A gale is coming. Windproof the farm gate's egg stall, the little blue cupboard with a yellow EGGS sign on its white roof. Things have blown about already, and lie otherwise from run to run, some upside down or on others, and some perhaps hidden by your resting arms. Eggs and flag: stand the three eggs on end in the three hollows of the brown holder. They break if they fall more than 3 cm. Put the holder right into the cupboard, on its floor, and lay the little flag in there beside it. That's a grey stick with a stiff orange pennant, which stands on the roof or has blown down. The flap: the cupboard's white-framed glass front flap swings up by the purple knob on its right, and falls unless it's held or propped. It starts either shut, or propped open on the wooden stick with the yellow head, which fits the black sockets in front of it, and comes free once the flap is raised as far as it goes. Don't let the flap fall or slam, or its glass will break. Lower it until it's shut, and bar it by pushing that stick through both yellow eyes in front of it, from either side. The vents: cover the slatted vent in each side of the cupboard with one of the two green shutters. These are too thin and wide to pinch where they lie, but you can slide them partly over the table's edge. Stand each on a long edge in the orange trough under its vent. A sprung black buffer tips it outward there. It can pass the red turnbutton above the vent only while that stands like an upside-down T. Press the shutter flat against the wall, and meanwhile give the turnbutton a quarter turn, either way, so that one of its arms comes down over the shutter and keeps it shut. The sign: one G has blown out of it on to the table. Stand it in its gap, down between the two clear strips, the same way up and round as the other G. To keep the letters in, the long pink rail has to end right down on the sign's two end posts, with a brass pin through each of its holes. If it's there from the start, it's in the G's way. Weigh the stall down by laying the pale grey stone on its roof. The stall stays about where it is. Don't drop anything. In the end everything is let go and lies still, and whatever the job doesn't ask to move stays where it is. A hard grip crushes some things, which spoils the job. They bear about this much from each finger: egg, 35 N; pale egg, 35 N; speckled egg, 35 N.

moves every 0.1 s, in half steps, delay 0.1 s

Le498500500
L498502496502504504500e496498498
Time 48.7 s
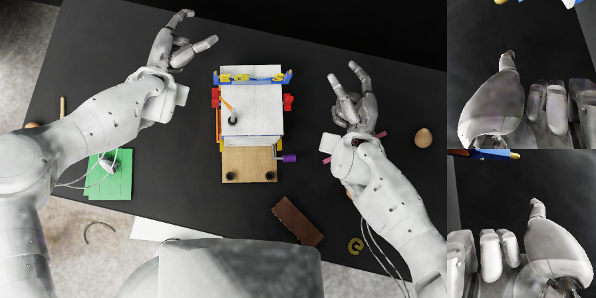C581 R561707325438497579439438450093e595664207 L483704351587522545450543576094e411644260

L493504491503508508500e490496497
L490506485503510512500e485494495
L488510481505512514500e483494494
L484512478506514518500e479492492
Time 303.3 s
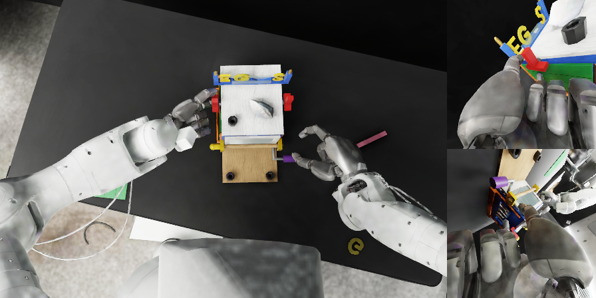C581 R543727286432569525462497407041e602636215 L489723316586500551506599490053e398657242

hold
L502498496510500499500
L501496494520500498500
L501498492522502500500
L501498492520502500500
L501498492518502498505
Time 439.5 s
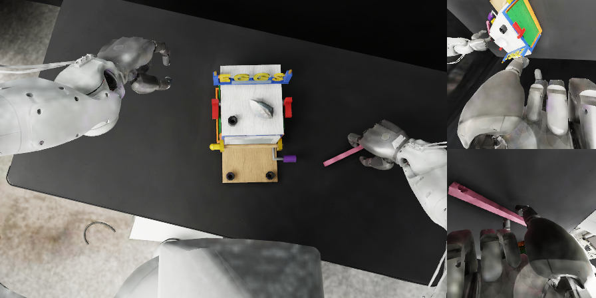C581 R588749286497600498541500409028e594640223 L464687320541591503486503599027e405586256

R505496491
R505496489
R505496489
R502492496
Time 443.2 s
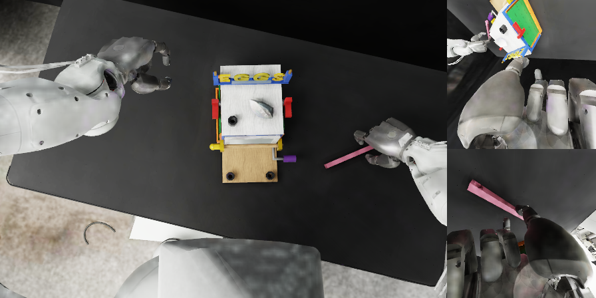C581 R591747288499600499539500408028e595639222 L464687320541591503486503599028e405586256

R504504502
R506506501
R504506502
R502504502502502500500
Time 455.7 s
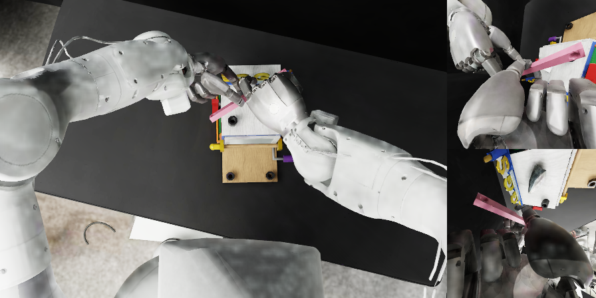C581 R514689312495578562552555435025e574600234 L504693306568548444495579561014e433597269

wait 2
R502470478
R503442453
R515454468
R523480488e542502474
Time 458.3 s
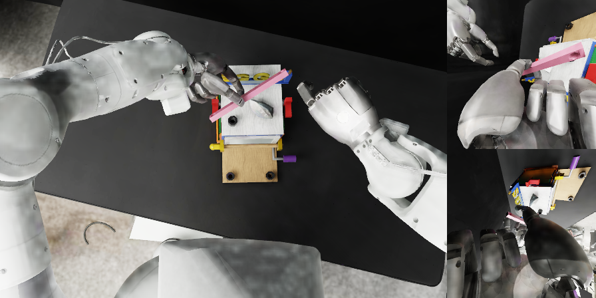C581 R540676304495578562552555435026e599601211 L504693306568548444495579561014e433597269

R526498503
R522498502
R547474507
R572448513
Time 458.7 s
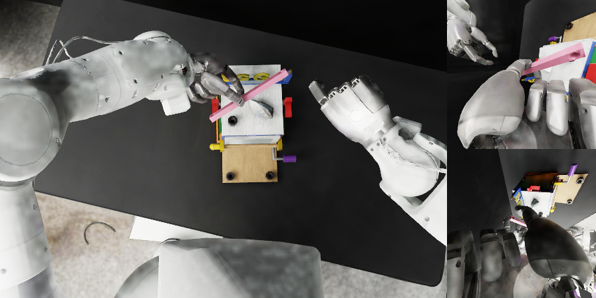C581 R548674305495578562553555435026e601601208 L504693306568548444495579561014e433597269

R545466507
R510492501
hold
hold
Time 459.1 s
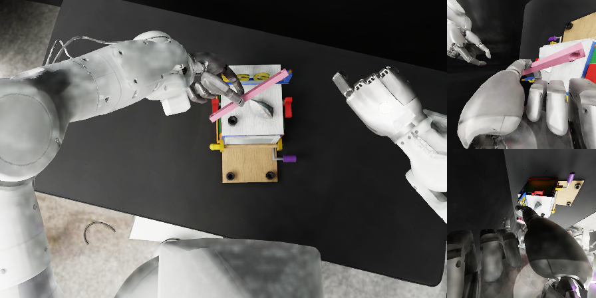C581 R555669306495578562552555435026e603600203 L504693306568548444495579561014e433596269

hold
L501496506513504507490
L499492512524508516490
L502490516528508517490
L504492518528508517490
L504496520528510519490
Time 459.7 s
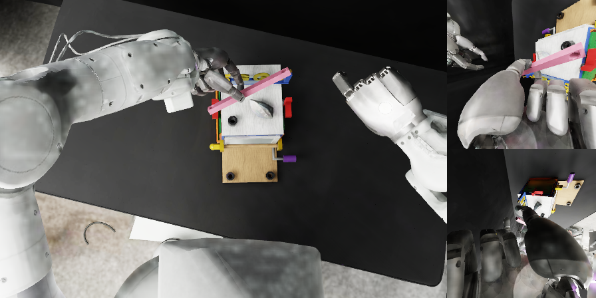C581 R555669306495578562552555435026e603600203 L504692309559564451490566575014e436591268

L504496522530510519490
L504498524528508517490
L504498524528508517490
L506502523528510517490
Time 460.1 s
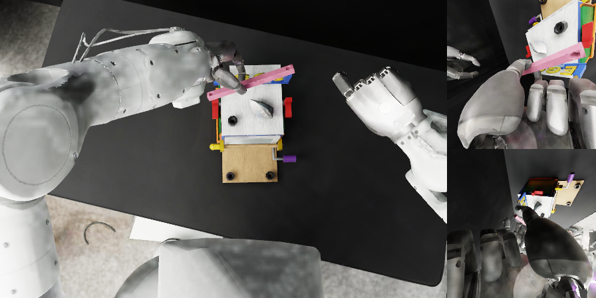C581 R555669306495578562552555435026e603600203 L505691314546581464488546588014e443587266

L506502521526508517490
L503502512515504511490
L503504510515506509490
L502506516519506512490
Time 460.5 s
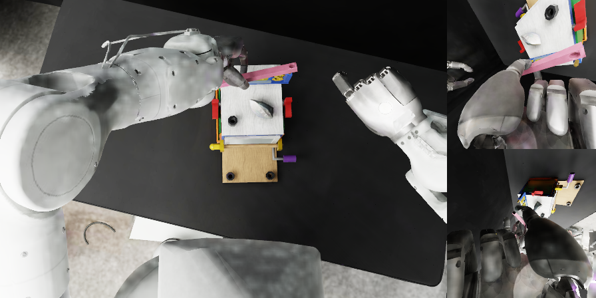C581 R555669306495578562552555435026e603600203 L506692318536590476489530595014e449585264

L503506514517506512490
L503506512517506510490e506506501
L503506512515504511490e502508504
L503506510513504509490
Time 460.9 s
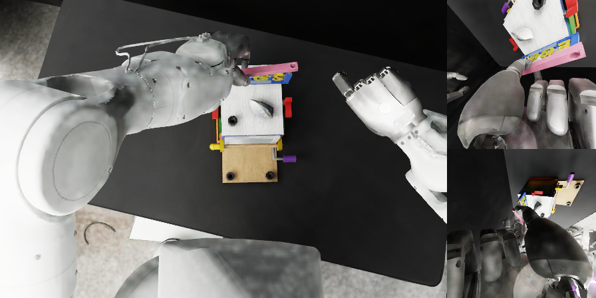C581 R555669306495578562552555435026e603600203 L506693322527595487491516598014e453585264

L505506508513504509490
L501508506513504509490
L501508506511504507490e496510504
L501506506509502505490e491512507
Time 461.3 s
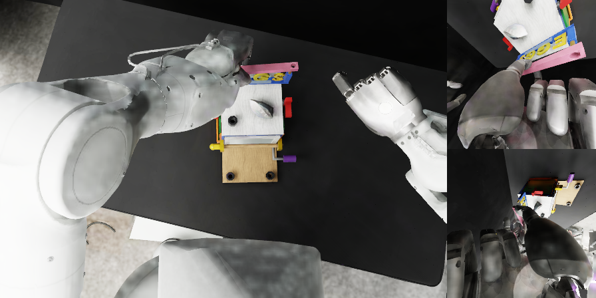C581 R555669306495578562552555435026e603600203 L507694323522598495493506600014e456586263

L499506506509502505490
L502506504509504505490
L502506502507502505490
L500504502504500504490e489508507
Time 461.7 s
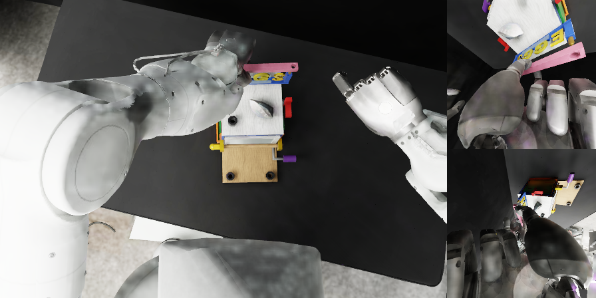C581 R555669306495578562552555435026e603600203 L507695325517598502495499600014e456588264

L500504502e481510510
L498506502
L500506502
L500506502
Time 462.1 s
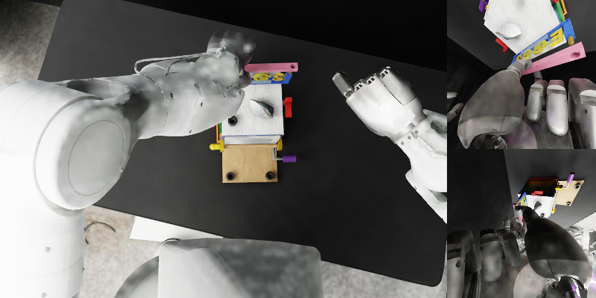C581 R555669306495578562552555435026e603600203 L507696325516599504495497600014e454589265

L500506502
L500506502
L500508502e489512507
L500508502e487512507
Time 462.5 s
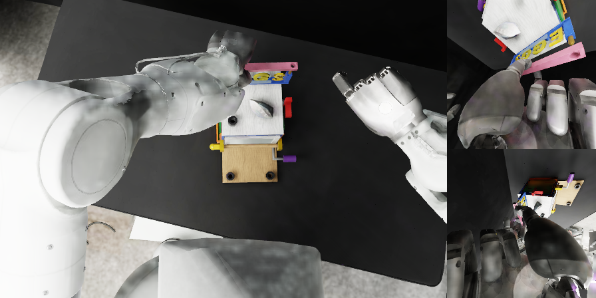C581 R555669306495578562552555435026e603600203 L507697326516599504495497600014e454590266

L498504500
hold
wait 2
L500504498
L500506498500502502490
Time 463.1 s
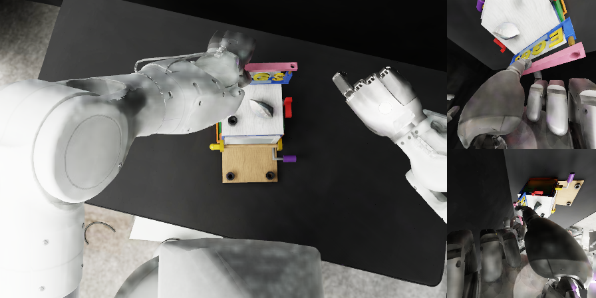C581 R555669306495578562552555435026e603600203 L507698326516599504495497600014e453591267

L500506498
L500506498
L500506498502500500490
L500506500
